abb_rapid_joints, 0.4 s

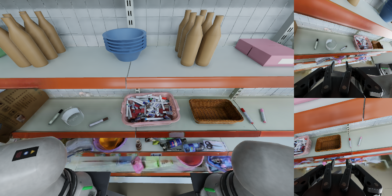R joints -18 -69 -60 -161 -31 123 -37, 188 -607 292, 53 6 -85, -9 -99 -13, 46. L joints 20 -74 62 -158 18 99 48, 147 518 302, 49 -42 -76, -17 -90 40, 46. Camera -28 0 622, 70 1 -71, 1 -100 -1
T_ROB_R: MoveAbsJ [-18.0,-69.5,-60.4,-160.8,-31.3,122.5,-37.3], vmax, fine, tool0;
T_ROB_R: g_MoveTo 45.6;
T_ROB_L: MoveAbsJ [20.3,-74.2,61.6,-157.8,17.8,99.4,47.8], vmax, fine, tool0;
T_ROB_L: g_MoveTo 45.9;

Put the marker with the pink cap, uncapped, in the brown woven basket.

T_ROB_R: MoveAbsJ [5.6,-51.3,-90.7,-155.4,-40.9,153.5,-37.8], vmax, fine, tool0;
T_ROB_R: g_MoveTo 46.1;
T_ROB_L: MoveAbsJ [5.4,-65.3,82.0,-157.1,19.7,106.8,52.1], vmax, fine, tool0;
T_ROB_L: g_MoveTo 46.0;
